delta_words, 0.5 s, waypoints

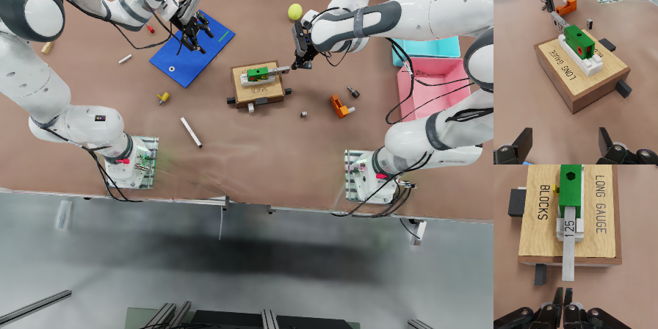R 204 900 617, -33 94 -6, -19 0 98, 3. L -155 874 696, 64 73 -25, -37 0 -93, 73. Camera 1035, 0 98 22, 100 0 0

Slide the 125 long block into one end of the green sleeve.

R left 11 down 1 near 1 tipaway 0 close 1 L right 0 tipaway 0 open 1
